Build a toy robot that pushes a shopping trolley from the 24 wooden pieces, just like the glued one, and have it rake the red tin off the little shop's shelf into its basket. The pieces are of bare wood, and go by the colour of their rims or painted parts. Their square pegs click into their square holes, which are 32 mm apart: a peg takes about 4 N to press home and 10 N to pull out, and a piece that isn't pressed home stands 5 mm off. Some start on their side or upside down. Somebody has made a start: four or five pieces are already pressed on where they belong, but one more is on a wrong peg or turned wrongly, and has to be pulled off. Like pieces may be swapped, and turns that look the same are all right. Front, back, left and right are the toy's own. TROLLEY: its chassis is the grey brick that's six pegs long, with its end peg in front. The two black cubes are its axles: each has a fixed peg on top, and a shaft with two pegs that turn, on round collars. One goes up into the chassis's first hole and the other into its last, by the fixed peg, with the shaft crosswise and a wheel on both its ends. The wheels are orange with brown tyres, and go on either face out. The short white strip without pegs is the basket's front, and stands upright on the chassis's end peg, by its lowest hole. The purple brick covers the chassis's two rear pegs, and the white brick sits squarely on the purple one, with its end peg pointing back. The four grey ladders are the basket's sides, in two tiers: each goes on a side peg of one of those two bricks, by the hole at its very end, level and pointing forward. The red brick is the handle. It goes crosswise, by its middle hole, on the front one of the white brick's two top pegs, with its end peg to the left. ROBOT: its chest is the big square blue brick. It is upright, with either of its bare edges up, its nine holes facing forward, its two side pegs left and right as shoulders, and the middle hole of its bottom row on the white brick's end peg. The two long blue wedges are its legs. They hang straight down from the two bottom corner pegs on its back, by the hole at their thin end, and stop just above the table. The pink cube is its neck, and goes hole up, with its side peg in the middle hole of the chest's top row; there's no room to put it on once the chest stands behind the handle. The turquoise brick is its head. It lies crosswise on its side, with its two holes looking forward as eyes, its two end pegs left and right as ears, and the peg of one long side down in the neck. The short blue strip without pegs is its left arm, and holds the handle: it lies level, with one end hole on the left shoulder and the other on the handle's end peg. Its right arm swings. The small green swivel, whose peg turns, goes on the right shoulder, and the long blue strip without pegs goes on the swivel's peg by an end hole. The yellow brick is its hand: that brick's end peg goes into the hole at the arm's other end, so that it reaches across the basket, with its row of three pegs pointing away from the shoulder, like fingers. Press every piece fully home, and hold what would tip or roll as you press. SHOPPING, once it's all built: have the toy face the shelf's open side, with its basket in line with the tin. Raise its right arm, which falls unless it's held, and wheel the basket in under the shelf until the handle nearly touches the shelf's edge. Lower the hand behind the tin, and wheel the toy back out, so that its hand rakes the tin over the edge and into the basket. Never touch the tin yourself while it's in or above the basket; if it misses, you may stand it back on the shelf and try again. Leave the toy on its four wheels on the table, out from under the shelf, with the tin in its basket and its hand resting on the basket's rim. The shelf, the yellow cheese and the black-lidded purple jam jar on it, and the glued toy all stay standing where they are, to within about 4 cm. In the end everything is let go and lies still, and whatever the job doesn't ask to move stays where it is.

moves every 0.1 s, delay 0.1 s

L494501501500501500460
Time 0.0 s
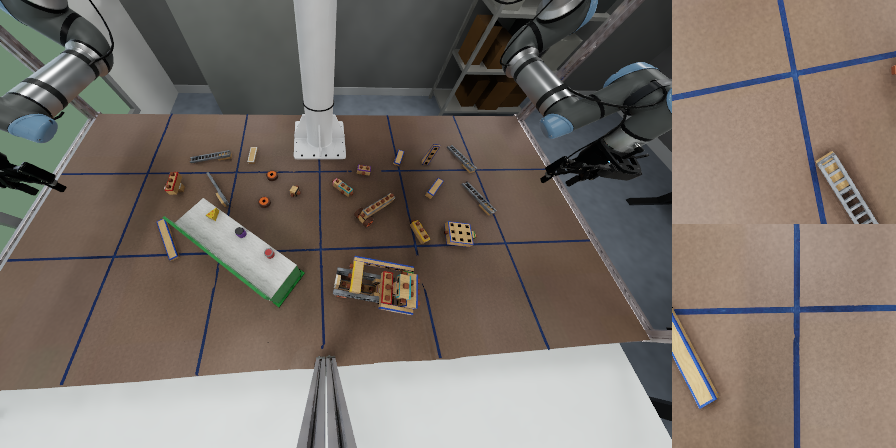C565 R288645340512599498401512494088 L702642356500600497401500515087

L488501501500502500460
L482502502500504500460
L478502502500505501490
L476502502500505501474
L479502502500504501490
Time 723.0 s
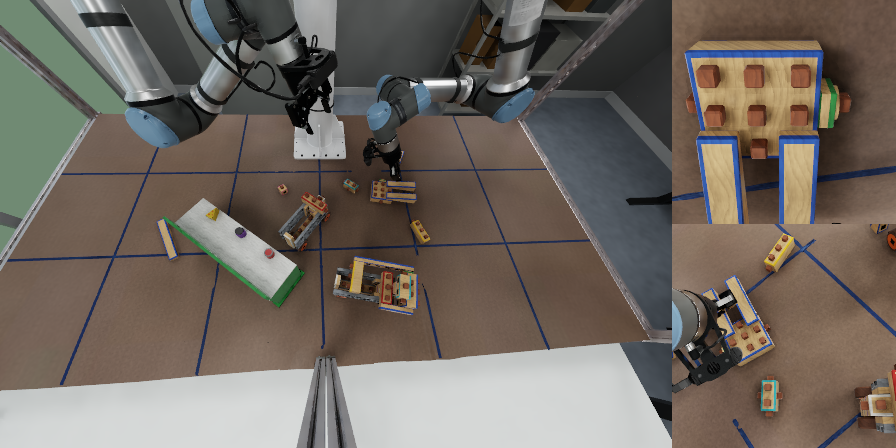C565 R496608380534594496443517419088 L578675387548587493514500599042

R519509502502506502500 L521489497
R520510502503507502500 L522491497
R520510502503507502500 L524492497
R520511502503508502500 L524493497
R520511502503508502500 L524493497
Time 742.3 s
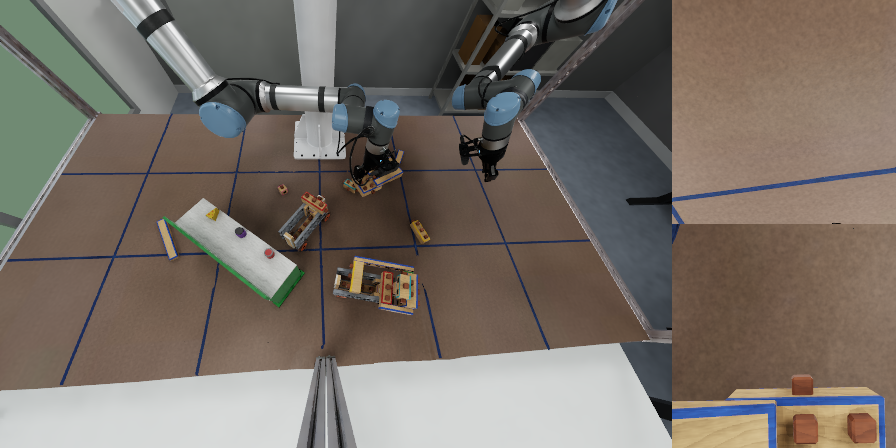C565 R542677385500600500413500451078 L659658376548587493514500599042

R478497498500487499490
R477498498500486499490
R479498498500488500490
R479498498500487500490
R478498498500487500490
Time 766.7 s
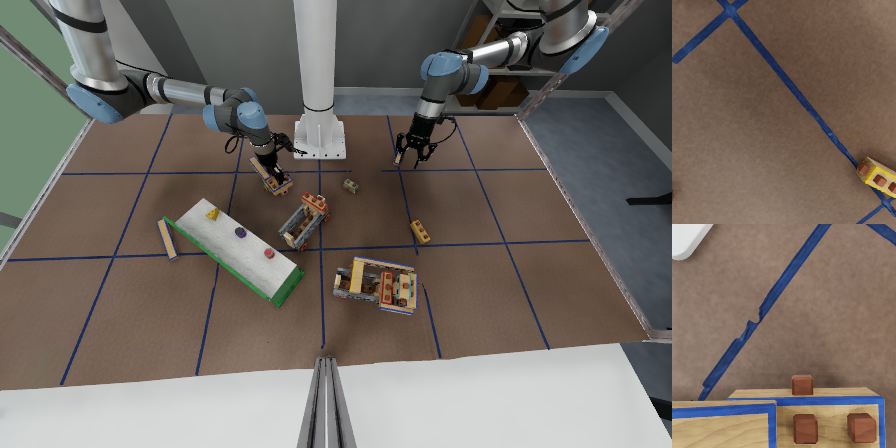C565 R444686389502600500564499423078 L575652381494594465577482438057

L475498501496522499500
L475499501496522499500
L474499501496522500500
L474499501496522499500
L474498502496522499500
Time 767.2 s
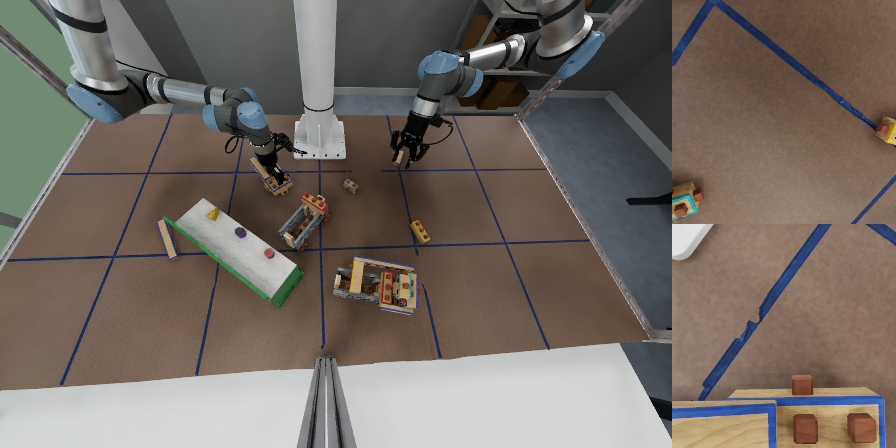C565 R444686389502600500564499423078 L568651382486592464561479423057

L474498502495522499500
L474498502495522499500
L474498501495522499500
L481499501496517500500
L481499501496516500500
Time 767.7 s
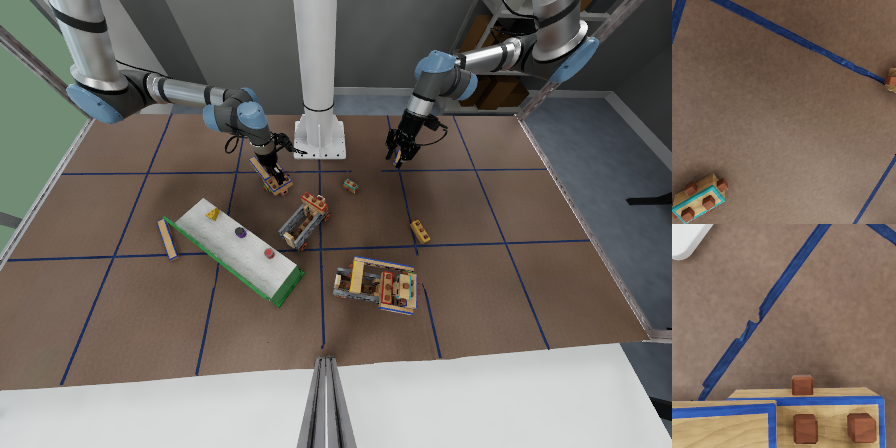C565 R444686389502600500564499423078 L560650382479591464542475413057

L480499501496517500500
L478499502495518500500
L481499502496515500500
L480499502496516499500
L479499502495516499500
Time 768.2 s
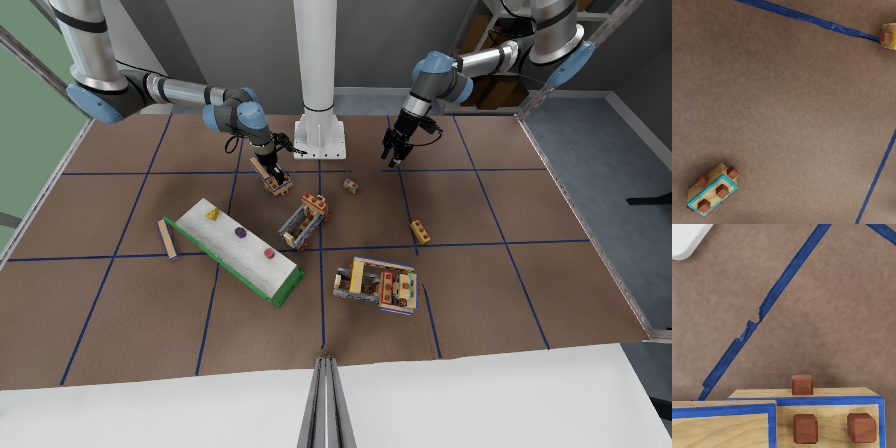C565 R444686389502600500564499423078 L555650382473589464527471408057

L478498502494518499500
L481499502495515500500
L481499502495515500500
L480499502495516500500
L478498502494517500500
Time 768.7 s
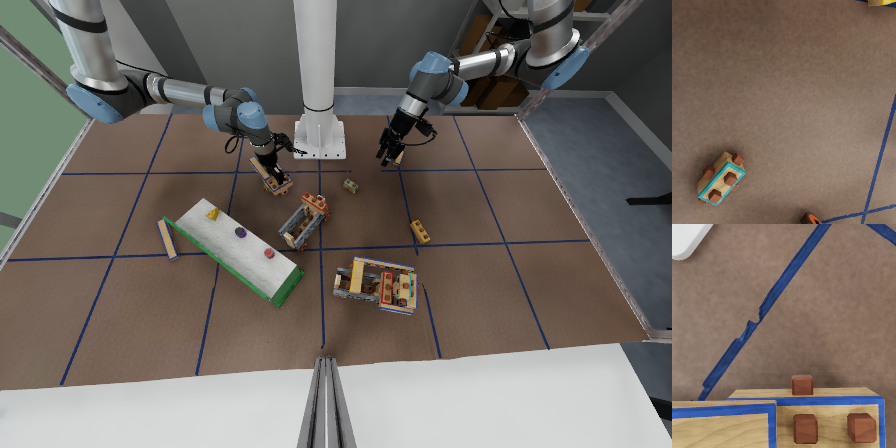C565 R444686389502600500564499423078 L549649383467587464511465407057

L481499502495514500500
L480499502494515500500
L479499502494516499500
L477498502493517499500
L480499502494514499500
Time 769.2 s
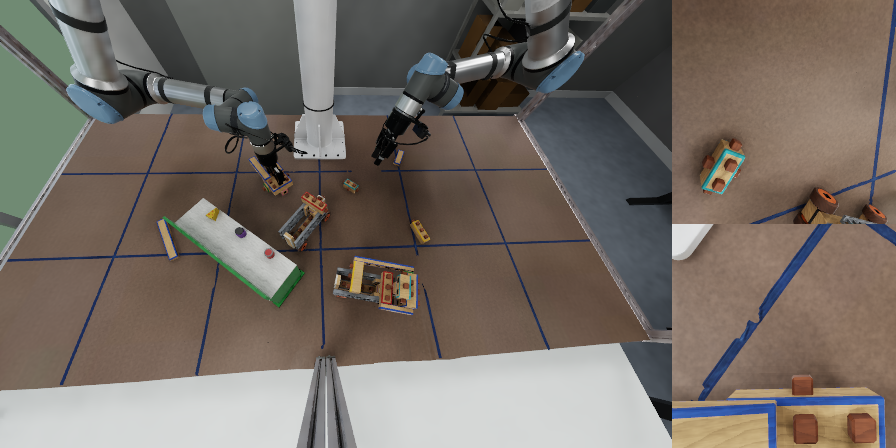C565 R444686389502600500564499423078 L543649383462585464496460409057

L479499502494515500500
L479499502494515500500
L477498502493516500500
L480499502494514500500
L479498503493515500500
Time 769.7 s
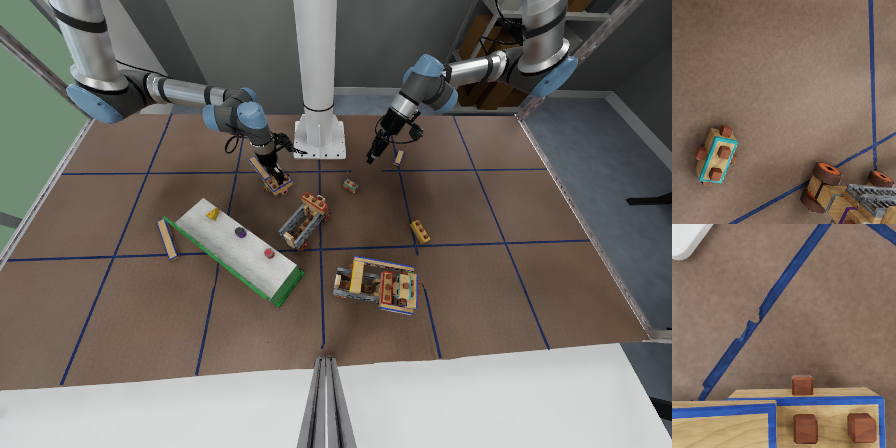C565 R444686389502600500564499423078 L537648384456583465482453413057

L478499503493515500500
L476498503492516500500
L479499503493515500500
R499496500 L478499503493515500500
R499492500 L478499503493515500500
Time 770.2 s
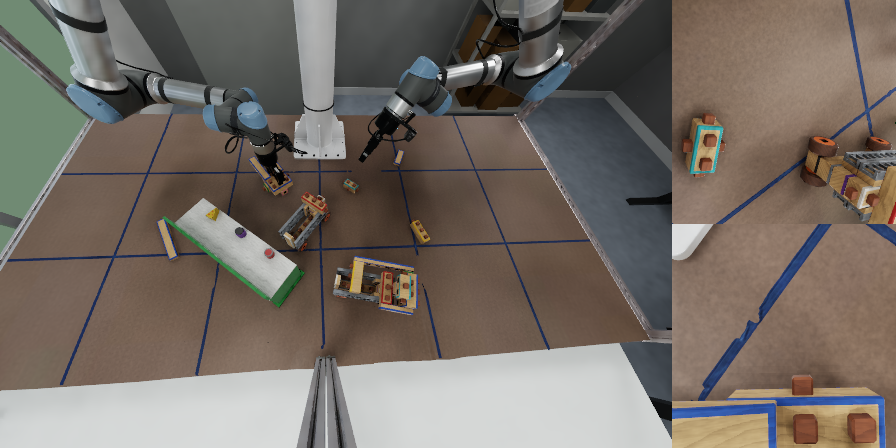C565 R444686389502600500564499423078 L531647384451580465469447421057

R499487500 L476499503492515500500
R499485500 L478498502492514500500
R501481499499499498490 L478498502492514500500
R502479498498497496490 L479498502493513501500
R502476497497496495490 L479499502493513501500
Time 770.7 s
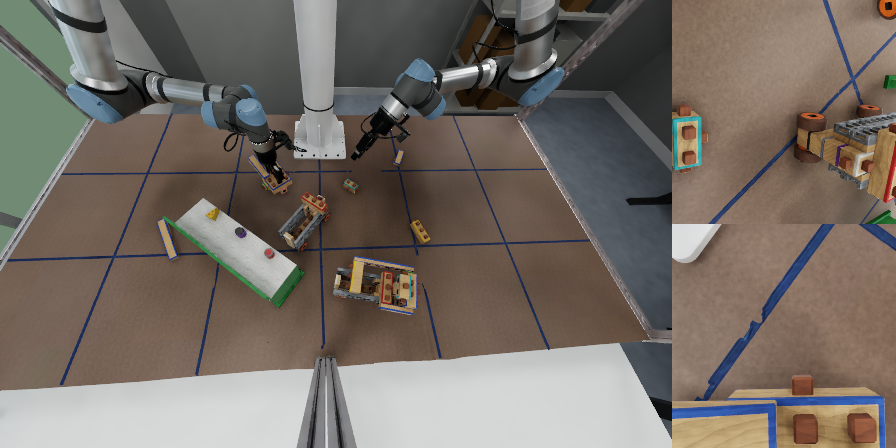C565 R444683389502600499564498423078 L524647385446577466458441431057

R502475497497495494490 L478499503493513501500
R502477496497495494490 L481499503493511500500
R504478496496494493490 L480499503493512500500
R505478495495493492490 L479499503492512500500
R506478494495492491490 L477498502492513501500
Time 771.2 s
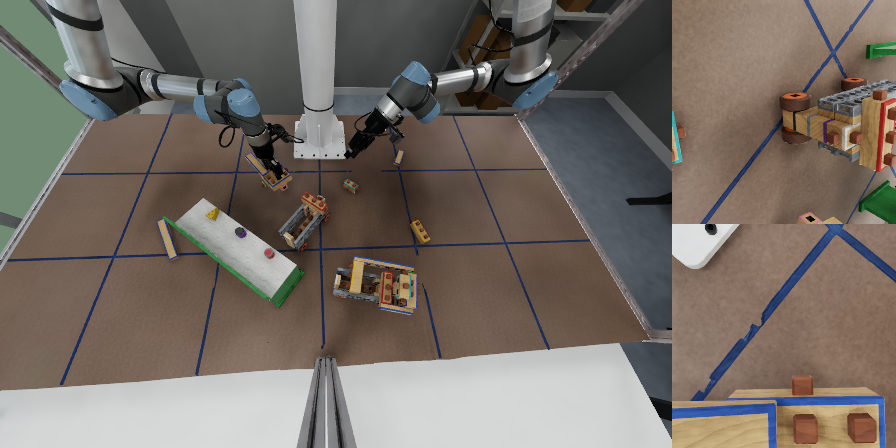C565 R445677389508600496568492427078 L518646385442575468450436442057

R507478493494491490490 L476498503491513501500
R507480492494491489490 L475498503491513501500
R507481492494491489490 L475498503491513501500
R508482492494491489490 L474498503491513501500
R508482492494491490490 L474498503491513501500
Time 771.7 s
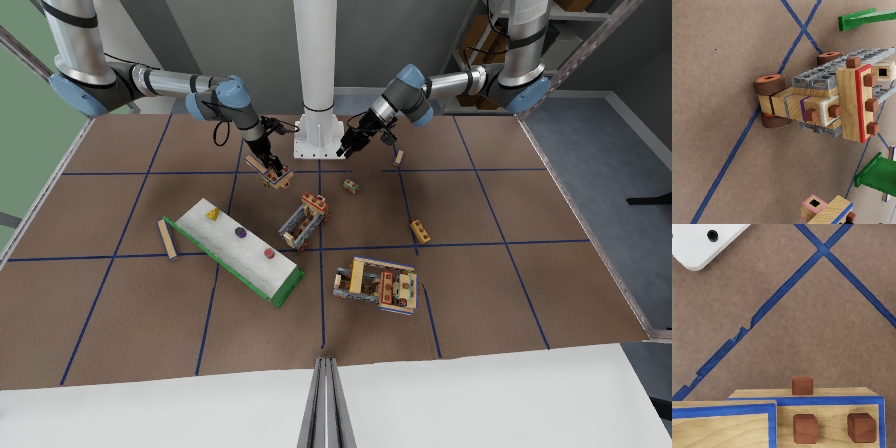C565 R447671387519598492573480434078 L511646386437571469444430455057

R507485493495492492490 L479499503492511500500
R507486493495492492490 L479499503492510500500
R507487493495492492490 L478499502492510501500
R507486493495492491490 L477499502492510501500
R507486492495492491490 L476498502492511501500
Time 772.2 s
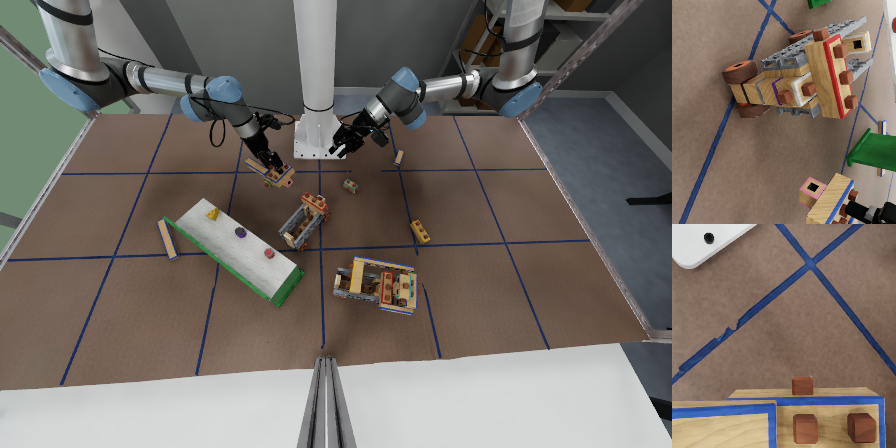C565 R449667385530595489576469443078 L504645386432567470440426469057

R507487493495493491490 L477498502492510501500
R507488493495493491490 L477498503492510501500
R506489493495493492490 L476498503492510501500
R507489492495493492490 L476499503492510501500
R507488492495493492490 L475499503492510501500
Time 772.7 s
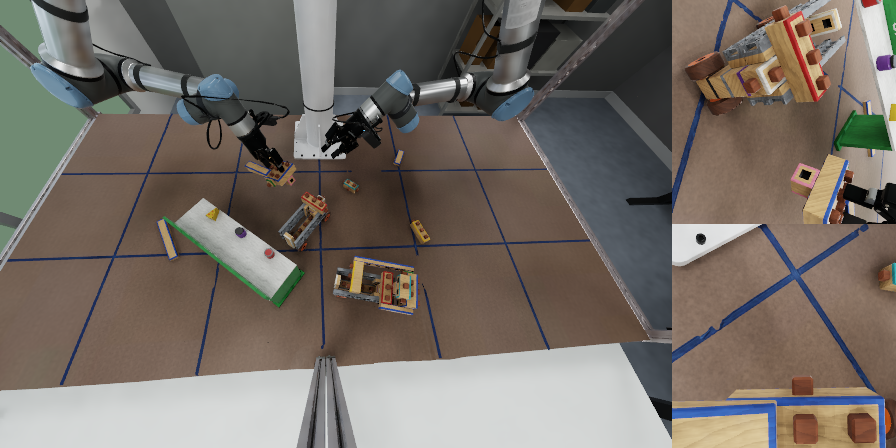C565 R451664383538591487577461450078 L498644386429565472438424481057

R507488492495493492490 L475499503492510501500
R505490493496494493490 L479499503493508501500
R505491493496494494490 L479498503494507501500
R505491494497494494490 L479498503494507501500
R506490494497494494490 L478498503494507501500
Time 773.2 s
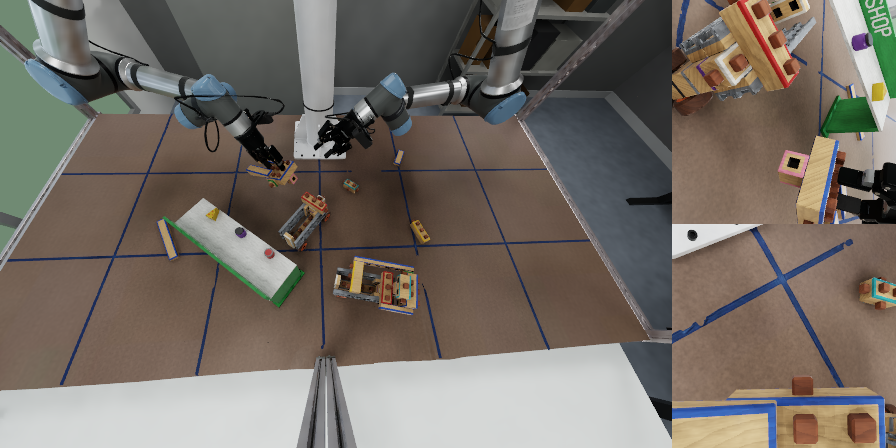C565 R453661381546588485577453457078 L491644387426562473438422492057

R506490494497494494490 L478498503493507501500
R506491494497495494490 L479499503494507501500
R505491494497495494490 L480499503494506501500
R504492494497496495490 L482499502495506501500
R504493495497496495490 L484499502495505501500
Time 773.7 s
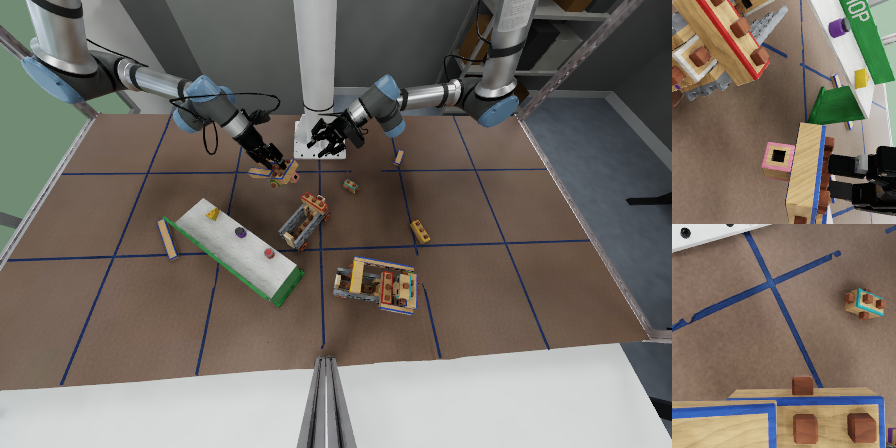C565 R455658380552584486576446463078 L485643388424559474438421502057

R503494496498497497490 L488499502497504500500
R503494496498497497490 L489499502497503500500
R503493496498497497490 L489500502497503500500
R503493495498497497490 L490500502498503500500
R504493495498497497490 L490500502498503500500
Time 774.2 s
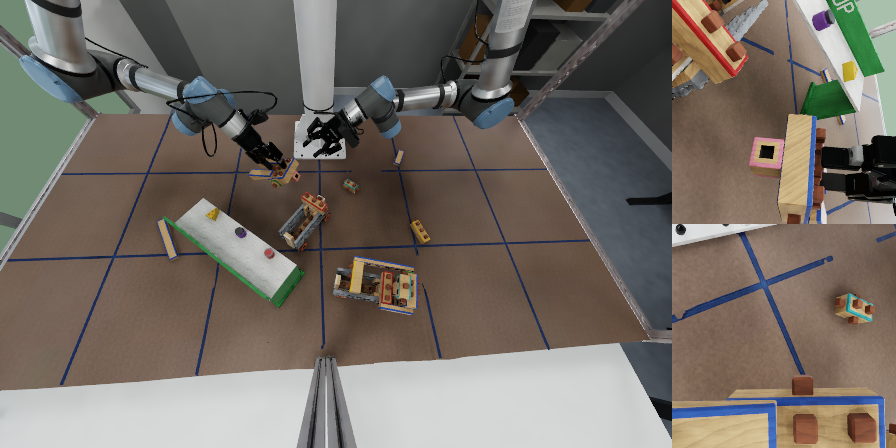C565 R456657379555582486575443466078 L482643388423558475439421507057

R504493495498498497490 L490500501498502501500
R504493496498498497490 L491500502498502501500
R503493496498498498490 L492500502
R503494497499498498490 L493500501498502500500
R503494497 L493500501
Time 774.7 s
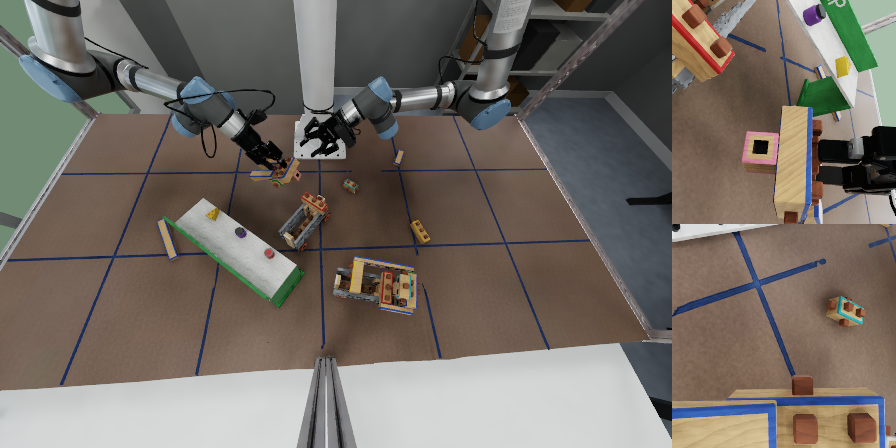C565 R456655378558580485574441469078 L479643388422557475439421509057

R502495497499498498490 L494499500
R502495497 L494500501499501500500
R502495497 L495500501
R502495497499499498490 L495500501499501500500
R502496497 L495500501
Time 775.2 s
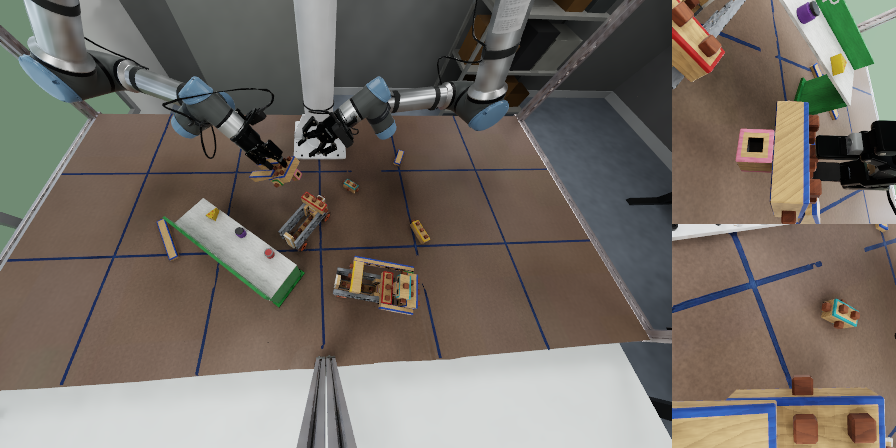C565 R457654377559579486574439471078 L477643388421557476440421511057

R502496497499499498490 L495500500498501500500
R502496497 L495500500
R502496497499498498490 L495500500
R502496497 L495500500499501500500
R502495498 L495500500499501501500
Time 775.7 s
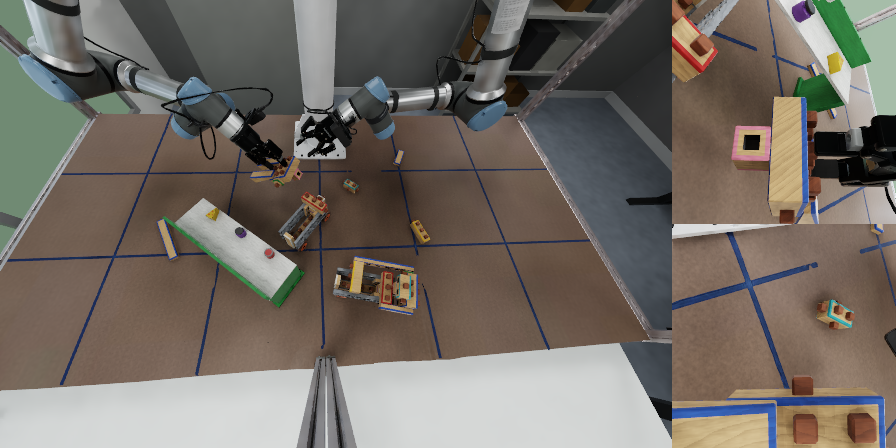C565 R458653377561578486573438472078 L476642388421556475440421513057

R502496498 L496500500
R502496498 L497500501
R501497498 L498500501
R501498499
R500498499
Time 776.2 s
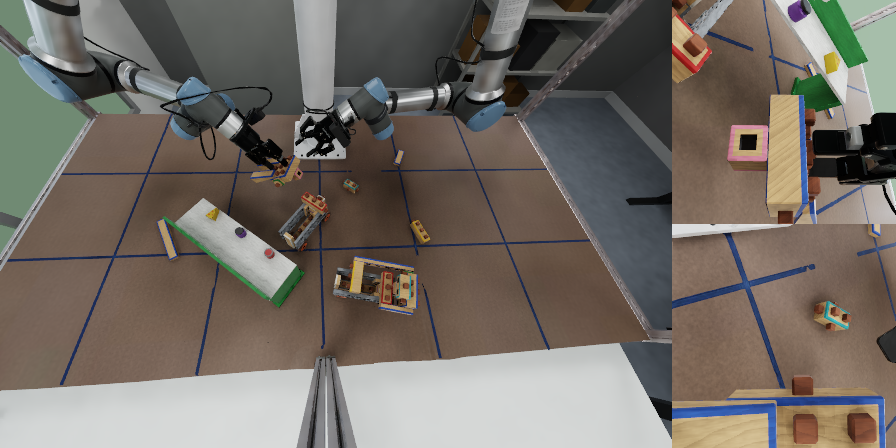C565 R458652376561578486573437473078 L475642388421556475440421514057

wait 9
L497503496500501499500
L494505492
L491507488499501498500
L490508485
L491507487
